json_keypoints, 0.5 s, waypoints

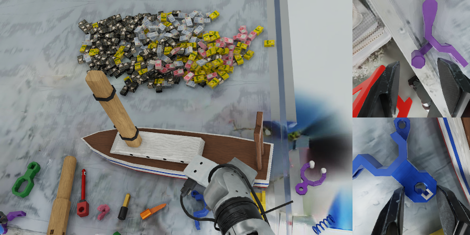R 265 -105 5, 13 23 -96, 87 -50 0, 30. L 167 386 23, 18 26 -95, 82 -57 0, 37. Camera 0 -198 717, 53 25 -81, 14 -97 -21
{"right": {"points": [248.3, -133.1, 120.7, 242.8, -92.8, 5.0, 286.2, -117.9, 5.1]}, "left": {"points": [144.5, 355.1, 136.4, 189.9, 369.7, 22.7, 143.2, 402.2, 22.4]}}

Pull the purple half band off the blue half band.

{"right": {"points": [248.1, -133.3, 120.6, 255.6, -100.6, 4.9, 272.9, -110.6, 5.0]}, "left": {"points": [145.4, 357.0, 129.7, 190.8, 372.5, 16.0, 143.0, 405.7, 16.3]}}
